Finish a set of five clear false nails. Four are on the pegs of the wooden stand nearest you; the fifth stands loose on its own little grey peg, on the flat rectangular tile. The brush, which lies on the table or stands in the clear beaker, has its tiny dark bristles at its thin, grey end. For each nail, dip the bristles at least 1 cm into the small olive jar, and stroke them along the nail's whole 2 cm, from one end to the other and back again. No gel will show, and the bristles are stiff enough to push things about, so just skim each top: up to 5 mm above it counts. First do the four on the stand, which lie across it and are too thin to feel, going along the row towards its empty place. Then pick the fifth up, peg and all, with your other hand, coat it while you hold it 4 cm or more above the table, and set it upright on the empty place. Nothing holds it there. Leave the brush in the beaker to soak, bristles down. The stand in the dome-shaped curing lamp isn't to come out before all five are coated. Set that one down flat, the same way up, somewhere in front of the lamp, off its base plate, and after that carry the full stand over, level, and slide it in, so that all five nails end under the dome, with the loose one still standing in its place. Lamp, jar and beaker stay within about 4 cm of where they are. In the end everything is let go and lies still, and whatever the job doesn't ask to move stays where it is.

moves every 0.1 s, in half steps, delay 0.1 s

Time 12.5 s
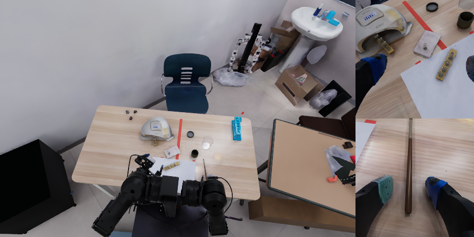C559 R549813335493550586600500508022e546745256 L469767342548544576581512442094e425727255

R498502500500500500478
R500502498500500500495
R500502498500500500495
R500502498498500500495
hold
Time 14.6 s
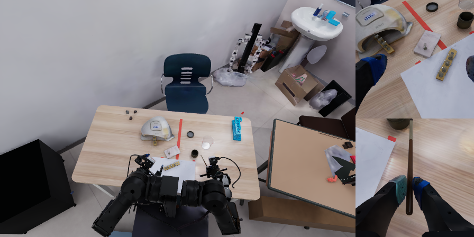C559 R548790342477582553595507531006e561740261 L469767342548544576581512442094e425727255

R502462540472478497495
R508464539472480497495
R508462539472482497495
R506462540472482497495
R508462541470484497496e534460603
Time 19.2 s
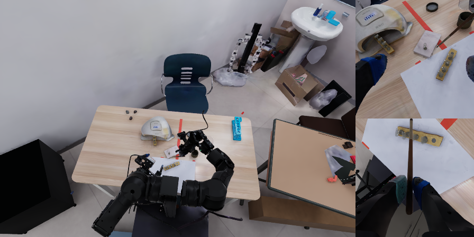C559 R505778351462590480577543547006e558730319 L469767342548544576581512442094e425727255

R440518478494502505495
R464512485
R493522491
R505530489
R507532487
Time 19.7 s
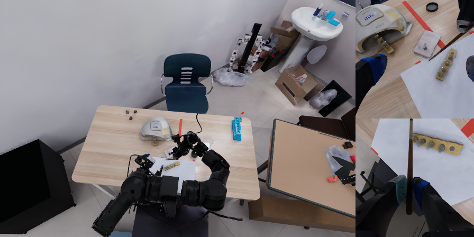C559 R496783347459589478576546546006e554733318 L469767342548544576581512442094e425727255

R507524491
R507512489
R505504485502498500495
R503500488
R501498488504498500495
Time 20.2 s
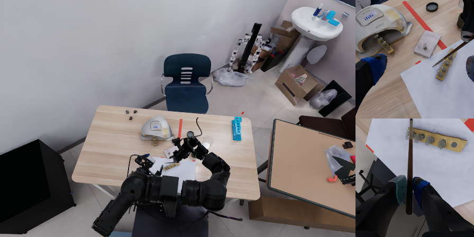C559 R497786344460589478575546547006e555735316 L469767342548544576581512442094e425727255

R503500488
R501500486502496500495
R503500488
R503500494
hold
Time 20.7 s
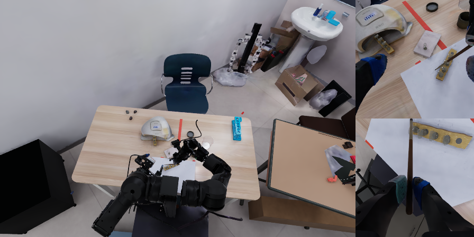C559 R497786342461589478575545549006e556735315 L469767342548544576581512442094e425727255

hold
hold
R501500494504500500495
R501500490506498497495
R502498484506496499496
R502498482506496499495
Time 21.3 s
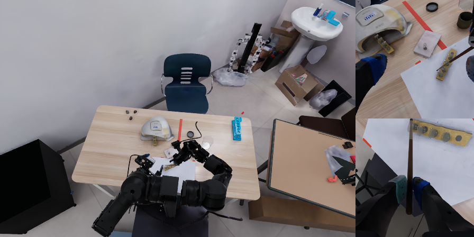C559 R497786340462590481574543552006e558736314 L469767342548544576581512442094e425727255

R506500477504496498495
R504498476504494500495
R504500480506496499495
R502500482
R501498486502498500496
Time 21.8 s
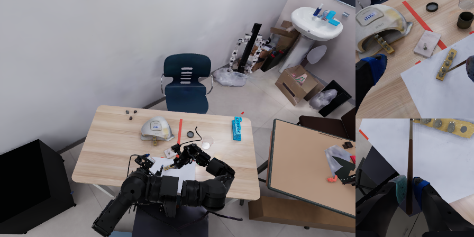C559 R499786335464592483573539555006e561736311 L469767342548544576581512442094e425727255

R501498492
R500500500504498500495
R498502504506500499495
R497502506510500501495
R495502507512500501495
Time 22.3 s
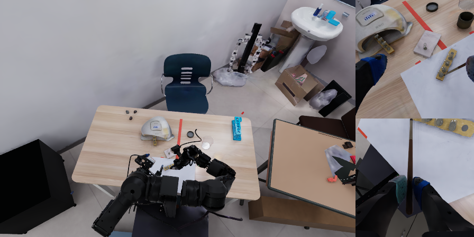C559 R498786335464592487573537558006e561736310 L469767342548544576581512442094e425727255

R495504507512500501495
R495504509512500501495
R497504508512500501495e506496501
R497502508512500501495
R498502504508498499495
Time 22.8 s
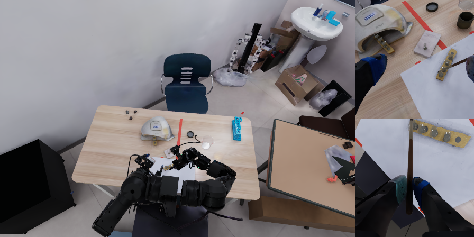C559 R497788336464593496572531562006e562736310 L469767342548544576581512442094e425727255

R497498508506500501495
R502474520
R507450533
R533456545502504500495
R556478543500504498495
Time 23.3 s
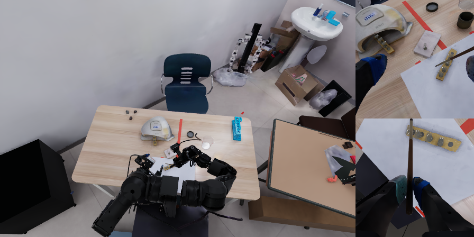C559 R499781342463593499572529563006e564734311 L469767342548544576581512442094e425727255

R572494537495506494495
R570494539495506494495
R568490539496506496495
R568490539496506496495
R570492539496506496495
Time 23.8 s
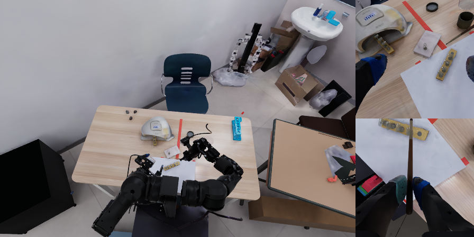C559 R516780349467594494575530559006e569728311 L469767342548544576581512442094e425727255

R570492539496506496495
R570492539496508496495
R568490539496506498495
R568490539496506498495
R562490538498506498495
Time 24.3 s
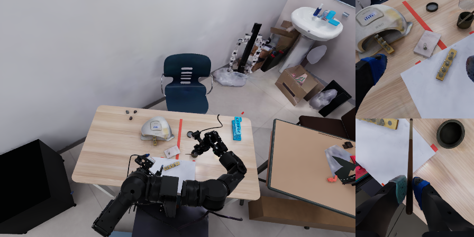C559 R533779357469595491577531556006e570725313 L469767342548544576581512442094e425727255

R555512533498506496495
R551534529498504496495
R529550513
R510554499496504500496
R497536494
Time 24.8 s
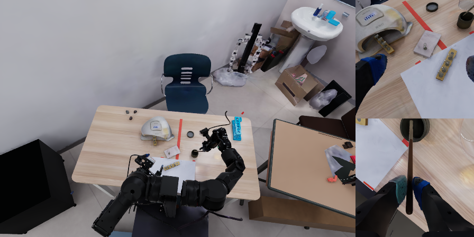C559 R543786363471595491579530554006e569724315 L469767342548544576581512442094e425727255

R497522494
R501474506
R501436510502502502495
R472442503502502504495
R444466487496500504495
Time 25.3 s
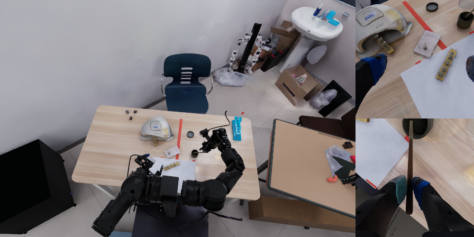C559 R542781362471595490580530552006e568724316 L469767342548544576581512442094e425727255

R435486476493496507495
R432496479495498509495
R430504481495500509495
R422506480495500511495
R444504485497500506495
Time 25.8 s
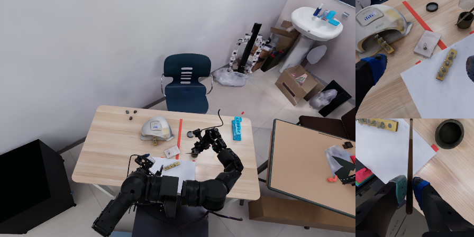C559 R525780357465592485578538550006e566726316 L469767342548544576581512442094e425727255

R446504485495500507495
R436504484495500507495
R421506478493500509495
R448504483497500506495
R450506485496500504495
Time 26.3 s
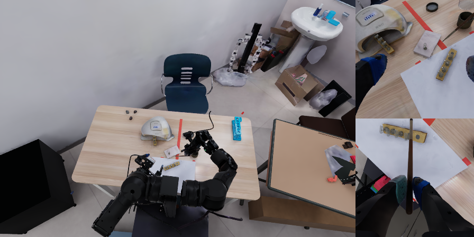C559 R511781353460590481576544548006e561730318 L469767342548544576581512442094e425727255

R444508485494502505495e466522501
R436508482493500507495e460526502
R454506486492504505495
R479512486
R490518483498502502495
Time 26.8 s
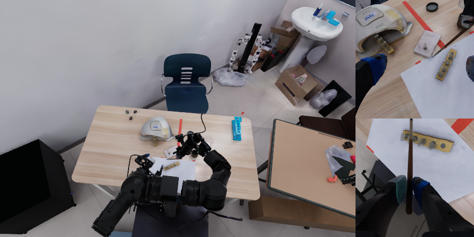C559 R501784349458588477576548544006e555733317 L469767342548544576581512442094e425727255

R492518481
R495510488
R501504490502498500495
R505500489504498500495
R505500489
